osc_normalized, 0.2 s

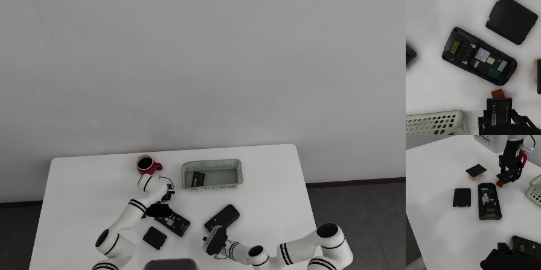R 259 -35 91, 33 48 -82, 83 -56 0, 0. L 470 139 53, 25 -1 -97, 6 100 0, 52. Camera 71 -19 1275, 49 -1 -87, -3 -100 0

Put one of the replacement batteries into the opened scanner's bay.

[0.000, 0.000, 0.000, 0.000, 0.000, 0.000, 1.00, -0.034, -0.007, 0.034, 0.000, -0.010, -0.235, -0.35]
